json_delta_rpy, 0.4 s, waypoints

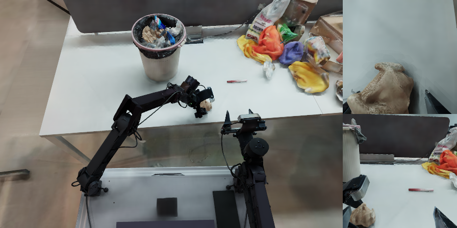R 249 -296 173, 100 5 0, 5 -100 0, 88. L 377 -191 13, 9 -66 -75, -99 -16 2, 68. Camera -139 -16 867, 49 -1 -87, -2 -100 0

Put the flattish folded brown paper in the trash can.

{"right": {"position": {"x": 0.0, "y": 0.0, "z": 0.1}}, "left": {"position": {"x": 2.2, "y": 0.5, "z": 0.0}, "rotation": {"roll": 0.1, "pitch": -0.5, "yaw": 0.5}, "grip": 0.53}}
